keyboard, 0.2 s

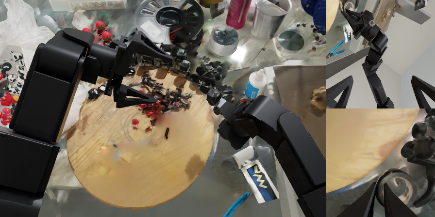R 157 800 393, -25 94 21, 67 1 74, 12. L -10 561 392, 94 31 -15, 34 -81 48, 91. Camera 820, 0 86 50, 100 0 0

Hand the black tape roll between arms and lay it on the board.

R> d3 r21 s1 j1 x12
